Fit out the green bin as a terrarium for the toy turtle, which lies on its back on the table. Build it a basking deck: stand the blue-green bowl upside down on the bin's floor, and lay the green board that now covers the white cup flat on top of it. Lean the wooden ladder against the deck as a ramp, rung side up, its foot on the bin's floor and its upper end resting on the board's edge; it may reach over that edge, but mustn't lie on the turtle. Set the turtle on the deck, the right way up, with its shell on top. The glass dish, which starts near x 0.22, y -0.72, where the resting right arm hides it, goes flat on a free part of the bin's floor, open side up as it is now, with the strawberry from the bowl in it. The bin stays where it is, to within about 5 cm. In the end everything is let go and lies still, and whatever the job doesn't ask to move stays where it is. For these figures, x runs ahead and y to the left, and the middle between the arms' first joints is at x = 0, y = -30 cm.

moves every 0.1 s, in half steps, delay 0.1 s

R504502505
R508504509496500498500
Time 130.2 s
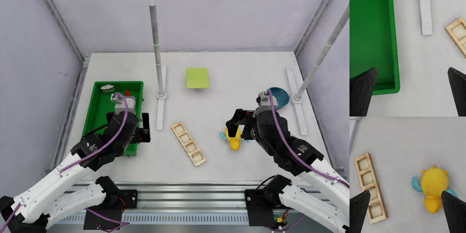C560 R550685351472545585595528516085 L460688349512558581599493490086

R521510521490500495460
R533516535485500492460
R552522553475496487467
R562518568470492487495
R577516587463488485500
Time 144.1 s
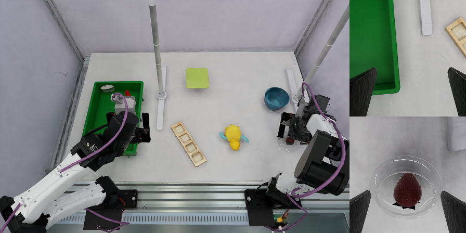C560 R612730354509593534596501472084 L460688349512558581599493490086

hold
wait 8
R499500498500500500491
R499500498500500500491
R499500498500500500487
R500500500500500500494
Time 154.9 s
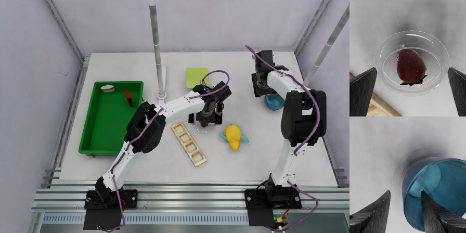C560 R593722405528585545595469499036 L525732375503594533600499492086

R501518483496504501500
R499514487
R501508492
hold
hold
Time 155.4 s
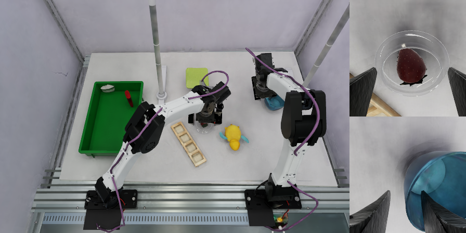C560 R594724402528586542595470498036 L525732375504594534600498492086

hold
hold
hold
hold
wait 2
R498498501500500500481
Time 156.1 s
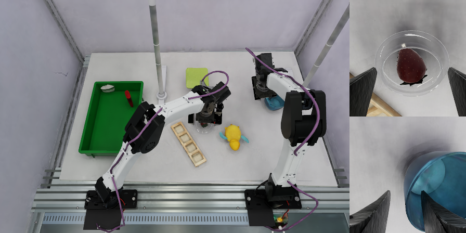C560 R594724403529586542595470497036 L525732375505594534600498491086

R498498501500500500481
R498498501500500500480 L500498500498500501490
R498498501500500500493 L499498498498498501490
R498498501500500500492 L500498500498500501486
L502502499498500501492
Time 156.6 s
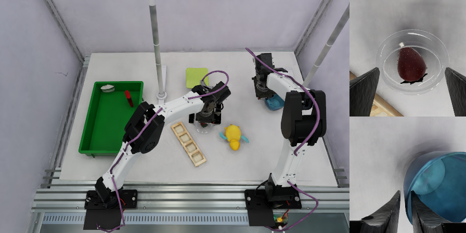C560 R594724403529586542595470497011 L525731375505594534600499491078

R498498501501500502495 L500502500498498501489
L501504502498498501491
R498496501501500502494 L501502502500498500488
R498492501500500503495 L501500502500498500492
R496476501 L500486503500500500492
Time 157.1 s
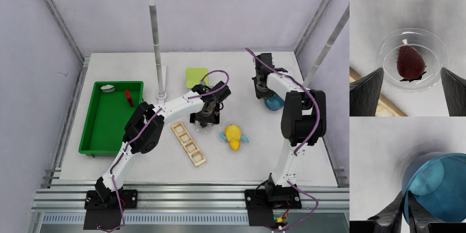C560 R594724403529586542595469497004 L524730375504594533600499491068

R494458500 L497472503500498500493
R479434494502500511496 L480450504
R468416488504500520496 L468430509505498496490
R437404471509502540496 L433418511506498495490
R410392459513504558496 L400400516508498491490
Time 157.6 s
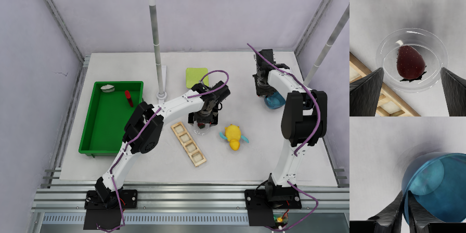C560 R592719402526587541596473496004 L521729373500595530600503491068

R377390446516508579496 L364396518508496491490
R352396435517508595496 L350402523509498489490
R333410426515508607496 L343422521511500491490
R320428414511506615496 L342442517509502492490
R310434414511504621496 L344454517509504492490
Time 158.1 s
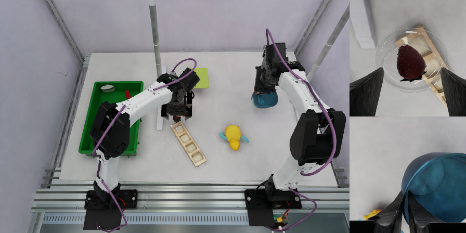C560 R574701393491586551598517488004 L492714373499596529600502496068

R306426425515502623496 L350456520509506492490
R308414437521502623496 L356462521512506492490
R314402443523504623496 L359466518512508492490
R323394448526504621496 L366478514510508494490
R334388451527504618496 L373484516512510495490
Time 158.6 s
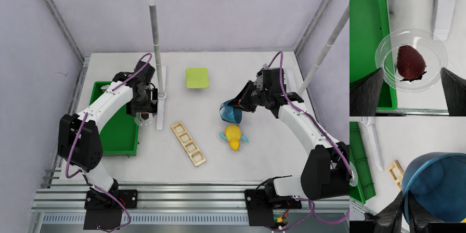C560 R544696376446561558566574483004 L459708374499596529600501500068

R352384460527504609496 L387502517510510496490
R369380463529506602496 L398516518511510498490
R394382471528508590496 L424534516514510498490
R415384476529512581496 L442546519514510498490
R444400488526512565496 L469548522517508498490
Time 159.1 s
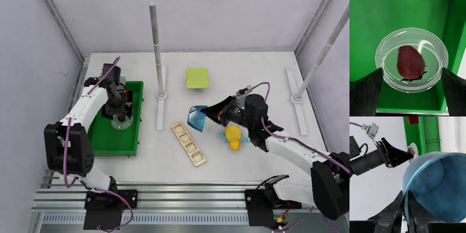C560 R518687365425522562517598487004 L436713372499596526600501501068

R462420493521510551496 L485546532520506498490
R485436498516508536496 L496536535521504497490
R495448497514506525496 L501528534519502497490
R498462494512502516496 L501514534519502497490
R498476491511500509496 L499506533516500497490
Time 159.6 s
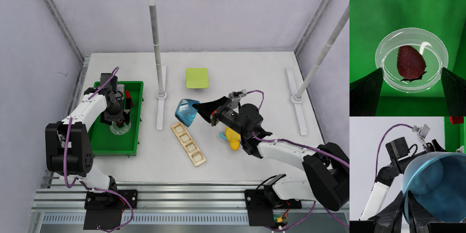C560 R512678365426501567494600492004 L434721372499596528600501499068

R496484490508498506496 L500502527513500497490
R495488488508498506496 L499500523511500498490
R495492488507496505496 L499500520511500498490
R498494491505498503496 L499502520509500498490
R500496497 L499500517509500498490
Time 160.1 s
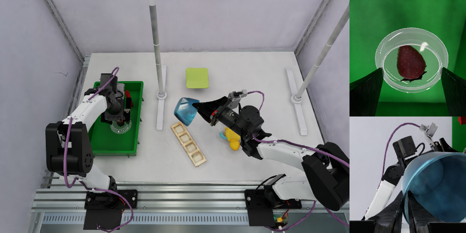C560 R511676365426496567490599496004 L434722374500595531600501498068

L499498514507500499490
L499498508
hold
R499504498
R499504498
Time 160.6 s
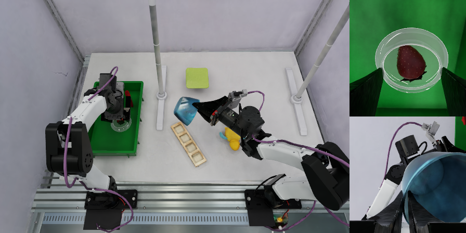C560 R511675364426494567489599497004 L433722376500594535600500498068

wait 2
L503506497
L506512498
L509526498
L511536501
L511538504500502500490
L510536505
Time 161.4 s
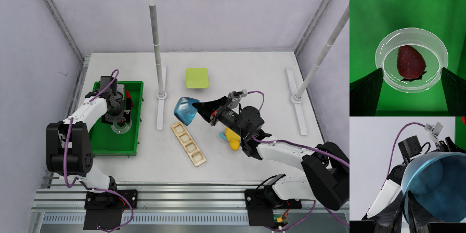C560 R511675364426494567489599497004 L433725375500594534600500498068

L509526508
L509518508
L508510506
L508508506
L507510502500500500514
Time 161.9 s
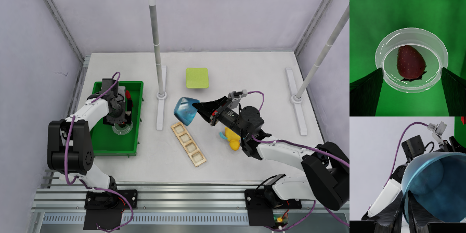C560 R511675364426495567490599497004 L434728375500594535600500498068

L508510501498502501511
L506506500497500500509
L504502499
L499480498
L500460500
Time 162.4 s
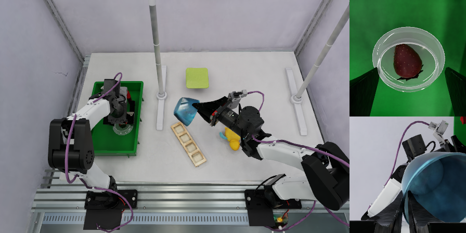C560 R511676364426495567490599496004 L435729375501594534600500497079

L500430500500498497500
L502404506503498495500
L518386503503500482500
L534378496499502472500
L569378487493506450500
